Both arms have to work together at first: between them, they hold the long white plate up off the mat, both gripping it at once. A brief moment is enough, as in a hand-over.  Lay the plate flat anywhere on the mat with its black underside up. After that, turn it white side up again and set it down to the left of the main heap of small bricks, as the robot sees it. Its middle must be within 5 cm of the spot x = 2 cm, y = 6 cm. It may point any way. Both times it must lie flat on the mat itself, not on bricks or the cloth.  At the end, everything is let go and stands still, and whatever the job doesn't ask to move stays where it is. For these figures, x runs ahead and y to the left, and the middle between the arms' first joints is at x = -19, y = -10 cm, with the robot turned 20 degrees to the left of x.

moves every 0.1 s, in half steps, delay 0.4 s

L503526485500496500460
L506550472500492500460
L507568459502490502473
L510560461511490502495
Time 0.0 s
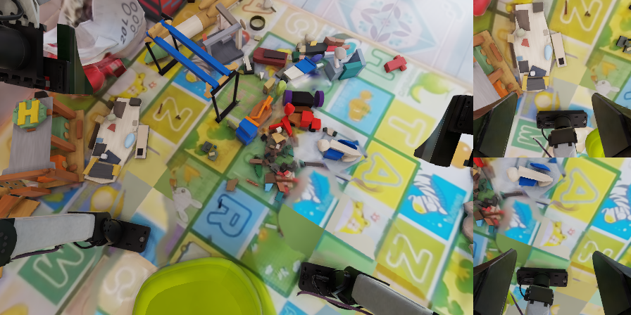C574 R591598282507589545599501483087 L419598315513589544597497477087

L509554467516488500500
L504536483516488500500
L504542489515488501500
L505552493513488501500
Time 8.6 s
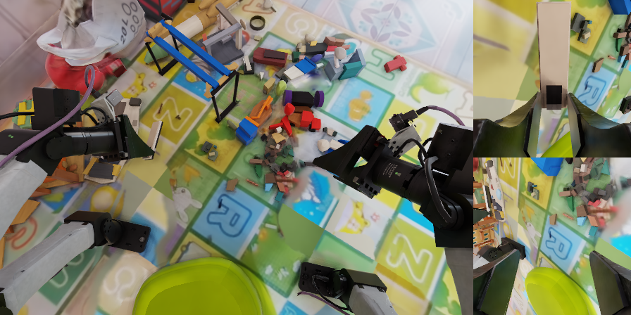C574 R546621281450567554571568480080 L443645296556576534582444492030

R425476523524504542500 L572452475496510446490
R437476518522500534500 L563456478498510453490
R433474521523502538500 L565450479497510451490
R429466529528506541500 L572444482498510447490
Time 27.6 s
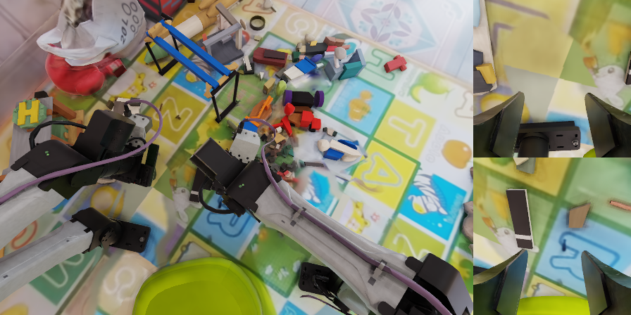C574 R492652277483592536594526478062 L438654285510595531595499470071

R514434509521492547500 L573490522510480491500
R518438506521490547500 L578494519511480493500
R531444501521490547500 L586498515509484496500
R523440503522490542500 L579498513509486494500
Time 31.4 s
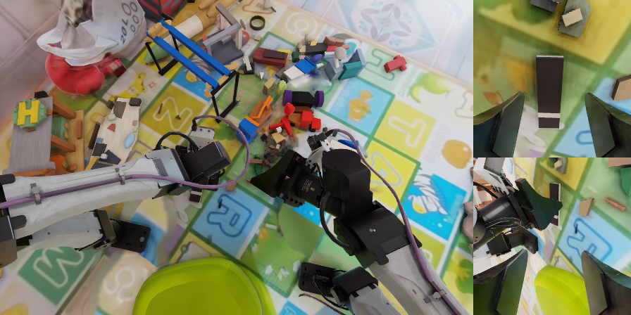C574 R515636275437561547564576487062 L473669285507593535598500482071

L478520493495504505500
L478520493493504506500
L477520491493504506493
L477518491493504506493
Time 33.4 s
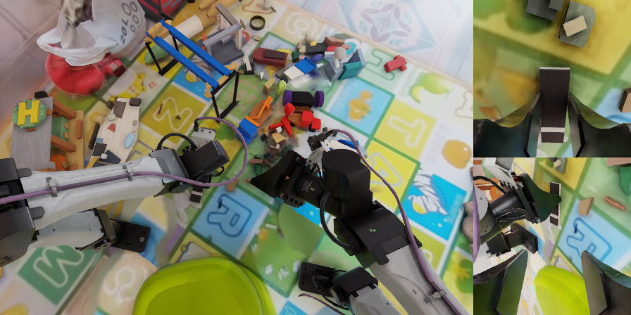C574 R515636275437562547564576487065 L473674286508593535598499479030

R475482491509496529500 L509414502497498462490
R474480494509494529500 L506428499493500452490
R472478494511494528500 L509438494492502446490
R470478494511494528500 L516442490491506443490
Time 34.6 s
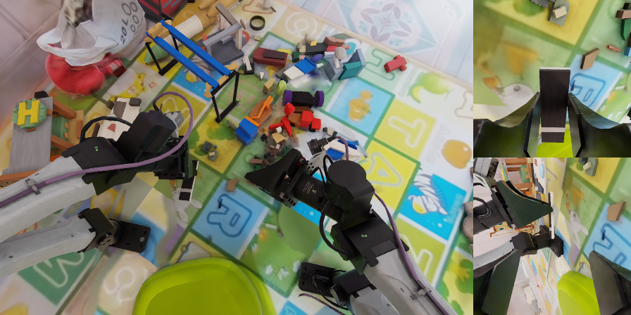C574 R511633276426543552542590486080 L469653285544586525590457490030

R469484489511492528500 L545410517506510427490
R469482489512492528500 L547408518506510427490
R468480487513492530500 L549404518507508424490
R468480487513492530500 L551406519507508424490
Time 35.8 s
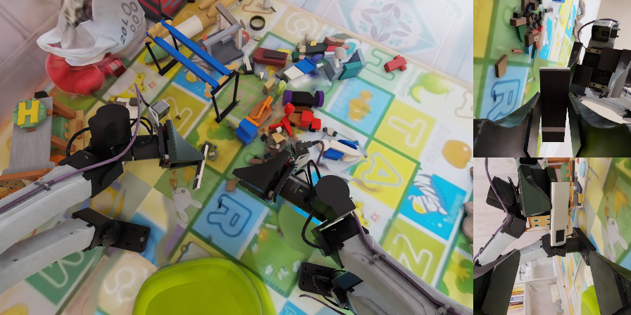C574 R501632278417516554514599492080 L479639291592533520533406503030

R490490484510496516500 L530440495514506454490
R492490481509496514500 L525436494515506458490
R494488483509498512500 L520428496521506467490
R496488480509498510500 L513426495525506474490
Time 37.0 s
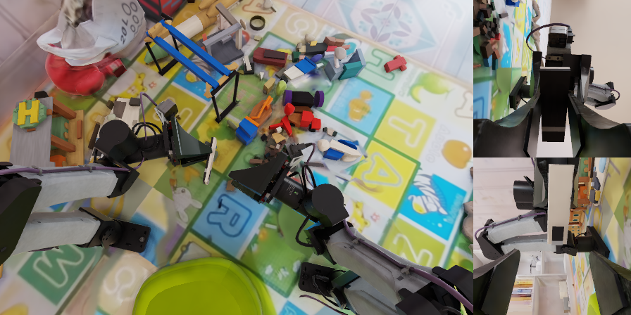C574 R498631277415504552502600496080 L486634293598505521504400505030

L500490502
L500492502
L500496502
hold
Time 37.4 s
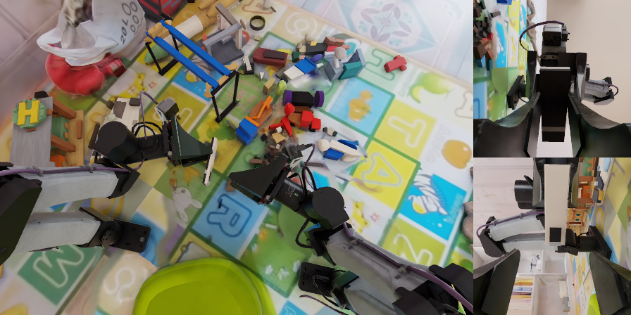C574 R498630276414502552501600498080 L486632292598501520501400502030

hold
hold
hold
hold
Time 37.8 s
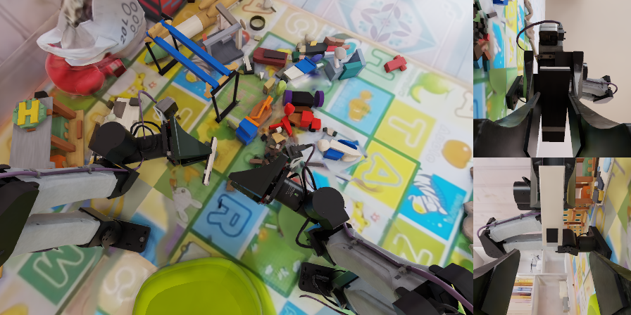C574 R498630276415502552501600498080 L486630292598500519500400500030

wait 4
R479498507502500500500
R460494513
R459490518504502499500
R462478531508504500500
R469480536506506501500
R469490536
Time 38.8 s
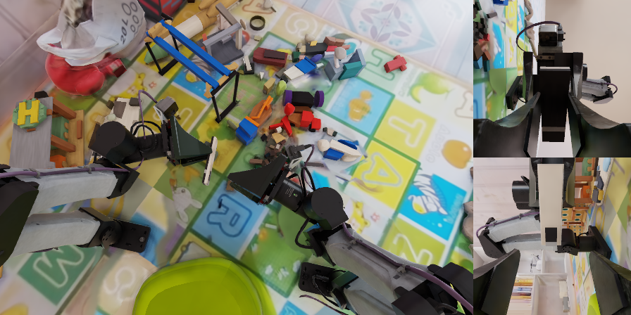C574 R497631275414503551501600497080 L486630292598500519500400501030

R472496531
R478494528
R479494525
R481492523
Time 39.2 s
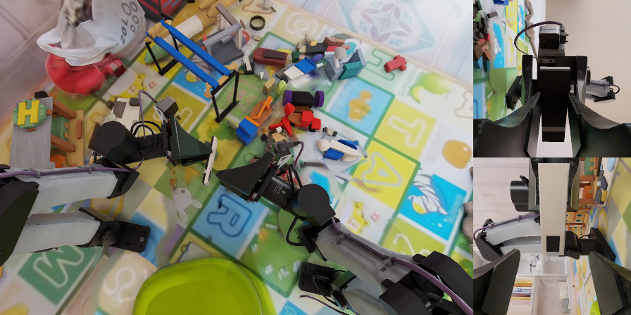C574 R491629277414502551501600498080 L486630292598500519500400501030

R480494521
R482492519
R484492518
R487494517
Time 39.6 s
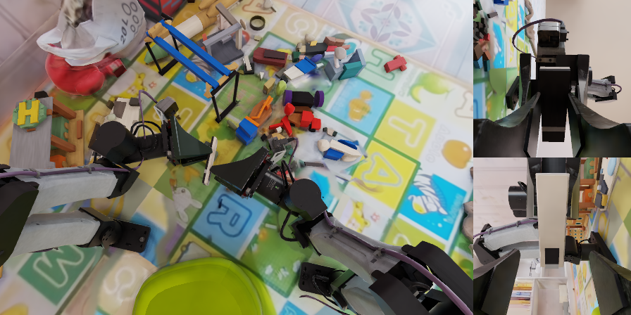C574 R488630280415502552501600498080 L486630292598500519500400501030

R489494517
R491494514504500499493
R492492512504500499493
R492492512504500499486
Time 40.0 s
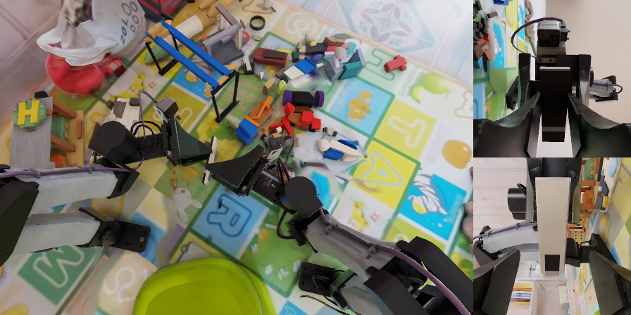C574 R486629281415502552501600498080 L486630292598500519500400501030

R492492512504500499486
R494494510504500499486
R497500505502500498486
R500504502500500498486
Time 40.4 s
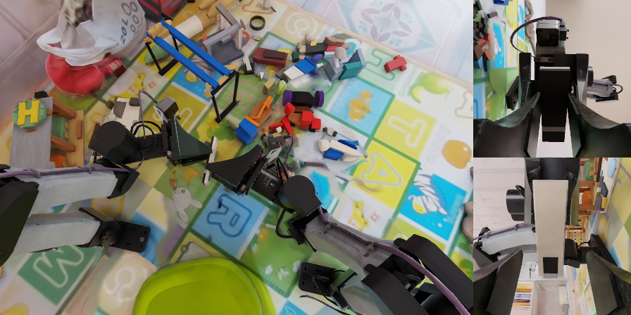C574 R486630281415502552501600498071 L486630292598500519500400501030

R500502502500500498486
R500500502500500500486
R500498500500500500486
R500498500500500500486
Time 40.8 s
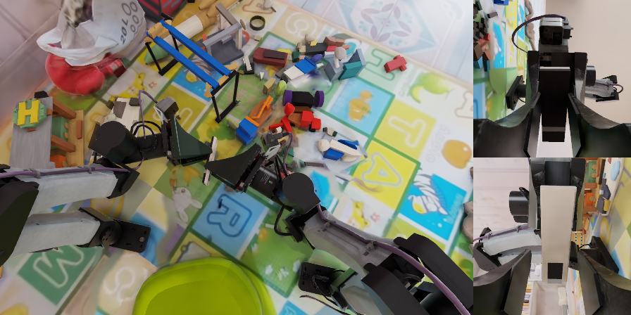C574 R485629283415501552501600499050 L486630292598500519500400501029

R500498500500500500486
R500498500500500502486
R500498500500500500493
R500498500500500500493
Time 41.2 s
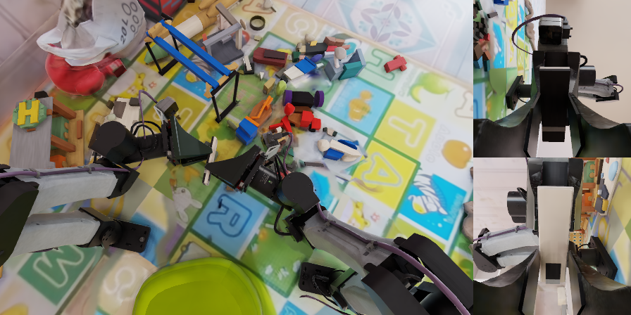C574 R485629283415502552502600499031 L486630292598500519500400501029

R500498500500500500493
hold
hold
hold
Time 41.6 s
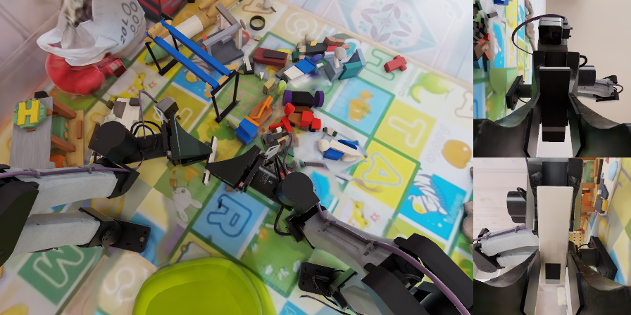C574 R485629283415502552502600499030 L486630292598500519500400501029

L500500500500500500540
L500500500500500500540
L500500500500500500531
R502494500 L500500500500500500505
R502492500
R502492500
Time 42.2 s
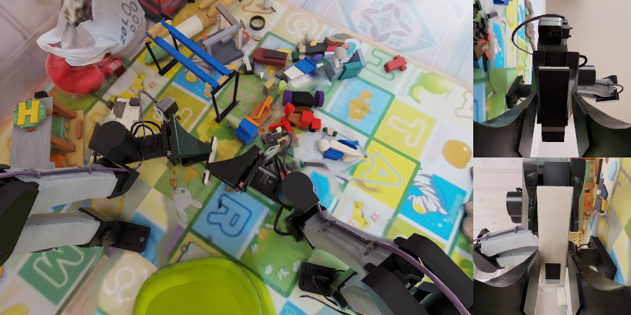C574 R485629283415503552502600498030 L486630292598500519500400501053

R500494498
R500494498
R508498498495504489490 L480500504
R514504499490508476490 L461500507
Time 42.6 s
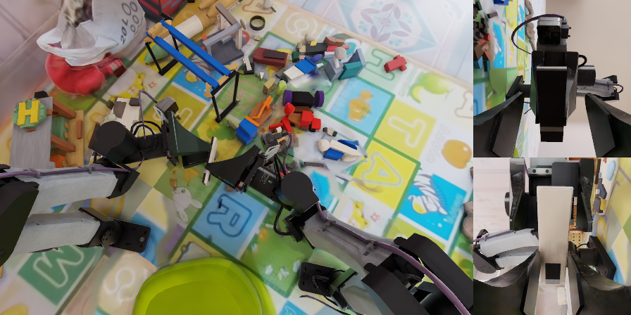C574 R485630283415503552503600498030 L486630292598500519500400501071

R513516503483512463490 L448502506504502516500
R510540508478514456490 L441504503505502532500
R502572510470516447490 L445506494508506545500
R501594506464516442490 L447524492502508555500
R503592503466518442490 L444554486489506562500
R505582503469518444490 L436566482482504566500
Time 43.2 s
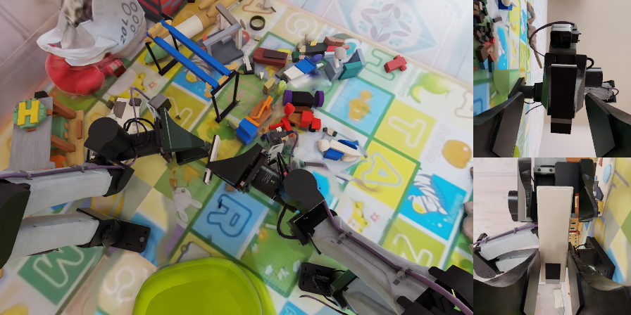C574 R486626283417510555510599497030 L481629295598502522503400499071

R509578502471518445490 L431558477486504567500
R511582504471518443490 L431550475492504565500
R513592501468518442490 L430548471494504565500
R514602499465518438490 L428546471494502563500
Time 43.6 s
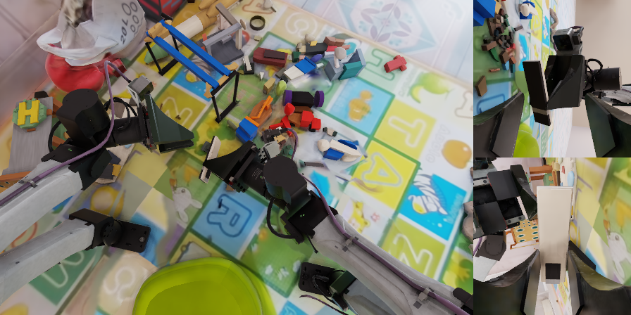C574 R484633285426536557532593483030 L474625298595520524524404488071

R517600494465520438490 L427542476494500563500
R519596494466520440490 L427538478496500562500
R523592491468520440490 L426536480496500562500
R526592490466522440490 L426534482496500562500
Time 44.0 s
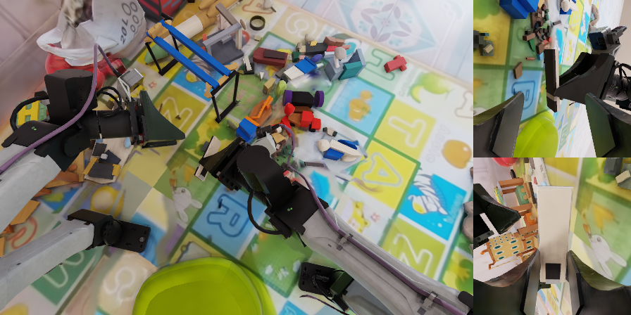C574 R482637287440556557550582472030 L466627299585546525550415485071

R530592487466522440490 L426532482496500562500
R533590484466522440490 L426532482496500562500
R539590481467522438490 L426530482496500562500
R540588479467522436490 L426526482496498562500
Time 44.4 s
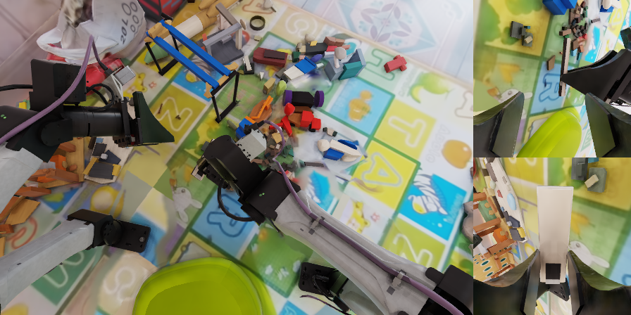C574 R480645288459574553565564460030 L457628299569567529572433482071

R544588476467522436490 L424524482498498562500
R549586472467522434490 L424522480498498564500
R555584469467522434490 L426520480500498564500
R558580466467520434490 L430516479500496562500
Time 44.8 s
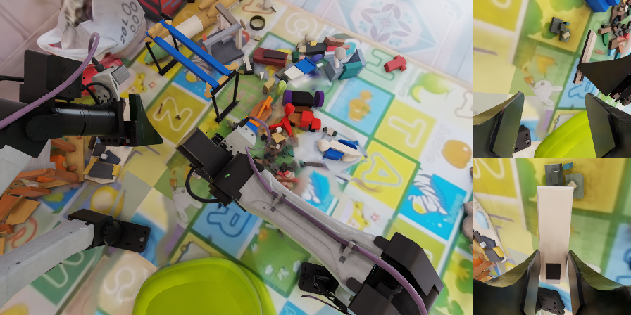C574 R478652290481587546574544449030 L448630299548582532588456481071

R561566462471516443490 L443512482498496548500
R563558461478512456490 L454508486497496533500
R563552461484508465490 L465506490496494519500
R552550468487506470490 L475504489495496513500
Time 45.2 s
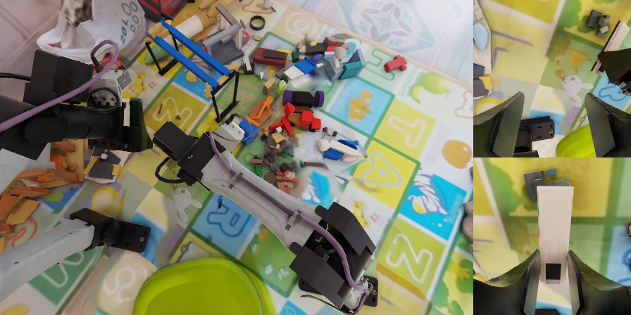C574 R476660292502593537576522439030 L440631298524591535596482479071

R547554471488504474490 L481504488494498510500
R546560469488504474490 L485504487494498508500
R546564469488504474490 L487504489495500507500
R545566471488504474490 L492504494495500505500
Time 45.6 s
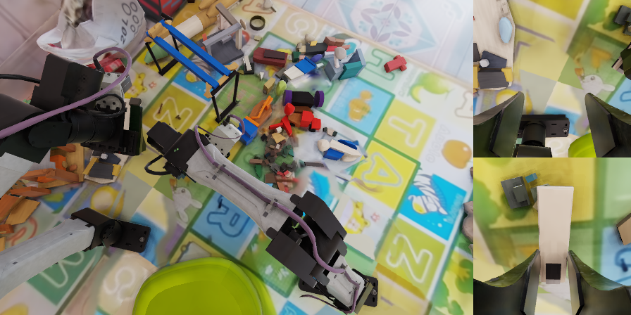C574 R478664291514594531575511435030 L436632297512592537598496480071

R541560474488504476490 L495502497
R537556475491504477490
R537552475491504477490
R538550477491504477490
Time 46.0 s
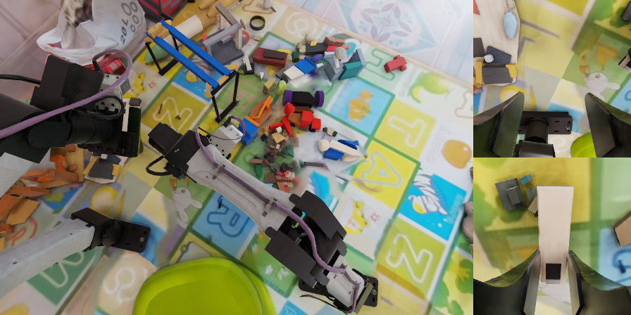C574 R479665290515594530575509435030 L434632296508593535598499481071

R538550477491502477490
R538550477491502477490
R535544476491502479490
R527526482493502485490
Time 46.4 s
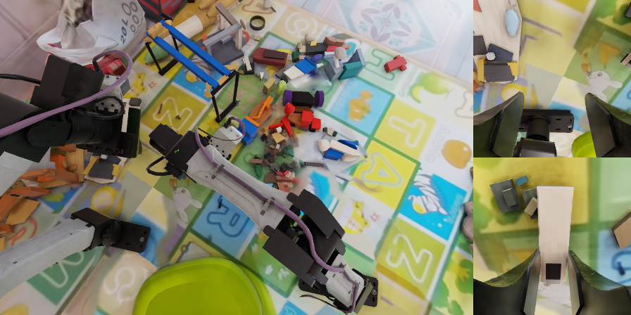C574 R479666290516594530575508434030 L433632296507594534598499481071

R518506488496502493490
R513498493497500495490
R509498494
R507498496
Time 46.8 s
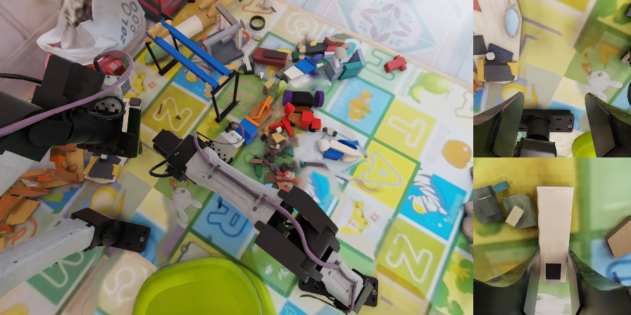C574 R482672288522594527575502434030 L433632296507594534598499481071

hold
hold
hold
R500498500500500500521
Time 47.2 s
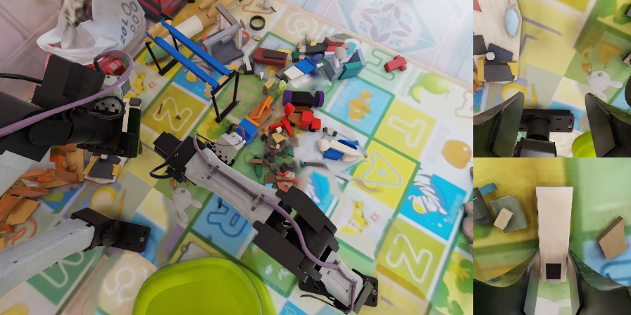C574 R483673287525593526575499433030 L433632296507594534598499481071

R500498500500500500521
R498498502500500502516
R491500506
R491500506
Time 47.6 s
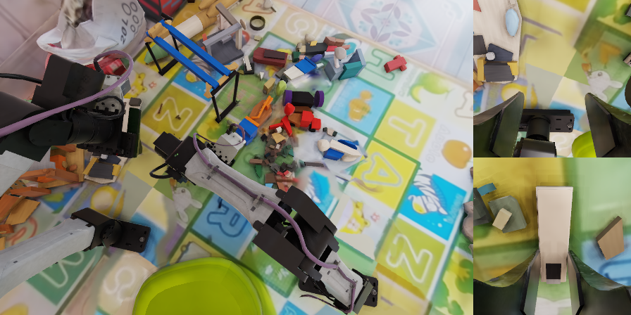C574 R483673287525593526575498434032 L433632296507594534598499481071

R491500506
R491474506
R491450506
R502416500501500504520
R515384495501500504520
R545366480500500502513
R569354468
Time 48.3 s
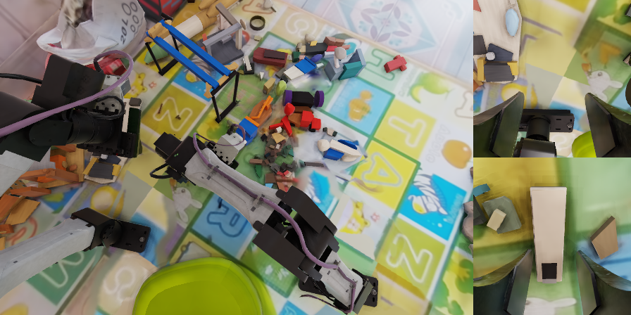C574 R484672286527593525575496434049 L433632296507594534598499481071

R592362461
R611384456
R611412456
R596432462
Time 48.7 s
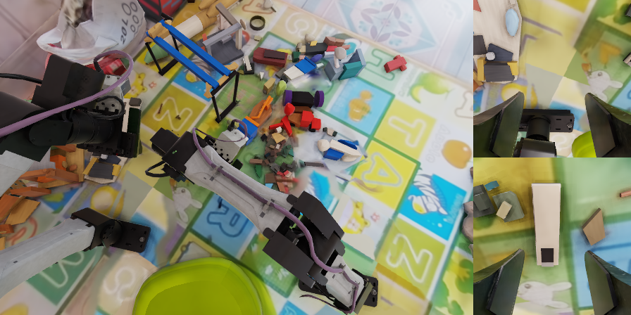C574 R486662285526593526575498434069 L433632296507594534598499481071

R576444466
R558454475
R550460478
R547464479
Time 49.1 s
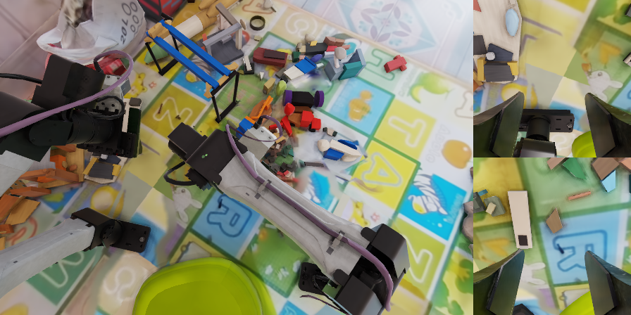C574 R500646280525593527574500433069 L433632296507594534598499481071

R545464482
R541464482
R535466484
R533470484
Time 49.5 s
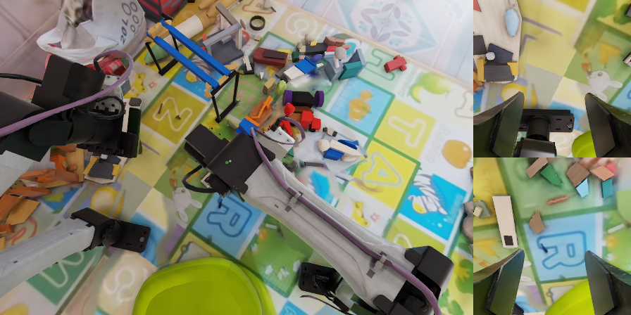C574 R507642277525593526574499433069 L433632296507594534598499481071

R533472484
R533472484
R532472487
R526472488
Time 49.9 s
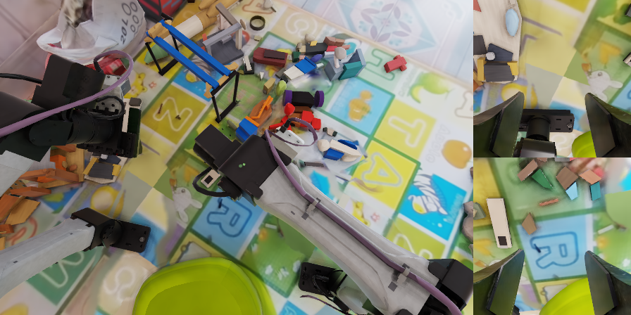C574 R511640275525593526575499433069 L433632296507594534598499481071

R522476489
R518478490
R518480490
R516478490
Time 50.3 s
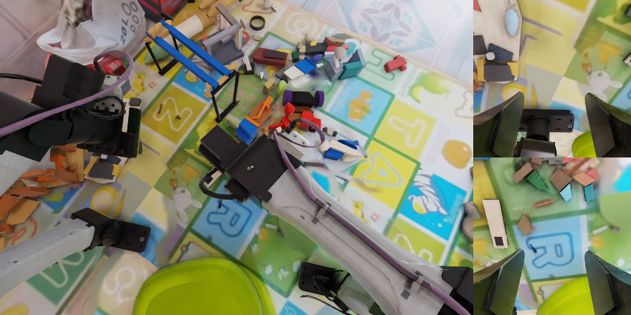C574 R513639274525593526575499434069 L433632296507594534598499481071

R516478490
R515480493
R509488496
R504494499
hold
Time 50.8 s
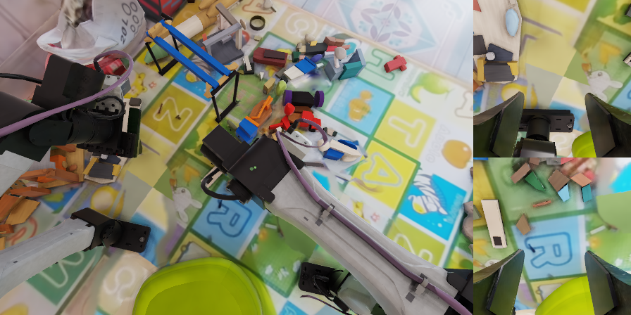C574 R514638274525593526575498434069 L433632296507594534598499481071

hold
R497500503
R497500503
R497500503
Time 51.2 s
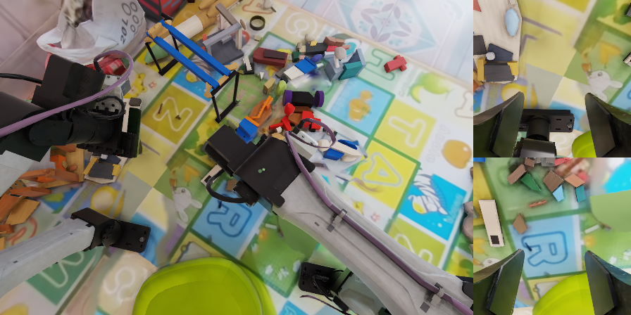C574 R516636273525593526575498434069 L433632296507594534598499481071

R497500503
R497500503
R497500503
R497500503
R497500503
R497500503
R497500503
R497500503
R497500503
R497500503
R496500501
R496500501
R496498501
R496500501
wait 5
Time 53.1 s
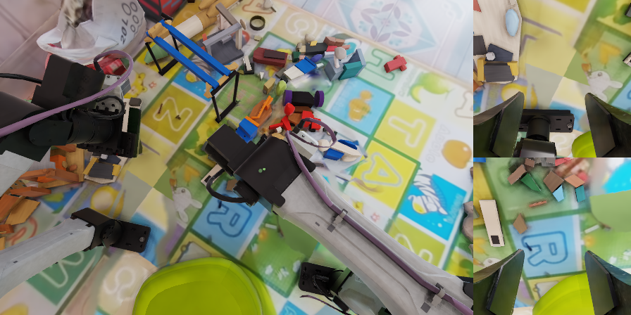C574 R516635273525593526575498434069 L434632296507594534598499481071

hold
hold
hold
hold
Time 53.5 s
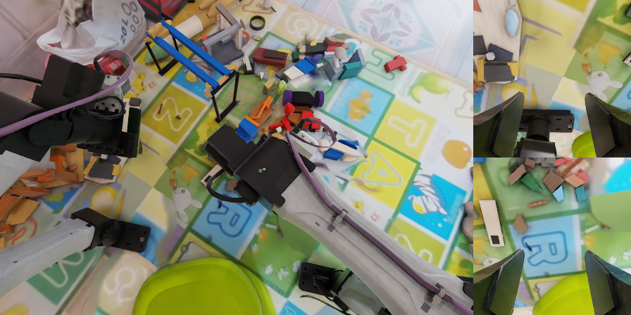C574 R516635273525593526575498434070 L434632296507594534598499481071

done
